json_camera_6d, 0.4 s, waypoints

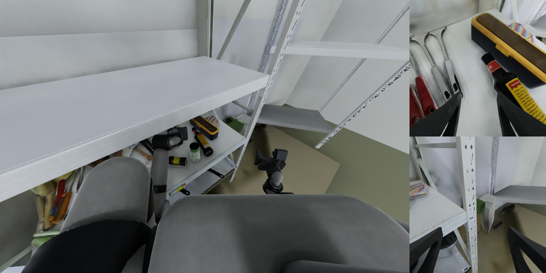R 315 82 591, 11 -64 76, 99 9 -6, 78. L -127 -28 669, 13 -21 97, 99 -5 -14, 43. Base. Camera 597, 0 -70 -72
{"right": {"position": [0.315, 0.082, 0.591], "rotation": [0.032, -0.764, -0.645, 0.994, 0.093, -0.061], "gripper": 0.078}, "left": {"position": [-0.127, -0.028, 0.669], "rotation": [-0.076, -0.976, -0.203, 0.989, -0.048, -0.143], "gripper": 0.043}, "base": [0.000, 0.000, 0.000]}

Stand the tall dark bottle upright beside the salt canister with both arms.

{"right": {"position": [0.218, 0.014, 0.663], "rotation": [0.030, -0.936, -0.350, 0.979, -0.044, 0.200], "gripper": 0.079}, "left": {"position": [-0.112, -0.033, 0.707], "rotation": [-0.284, -0.959, -0.011, 0.934, -0.275, -0.229], "gripper": 0.044}, "base": [0.000, 0.000, 0.000]}
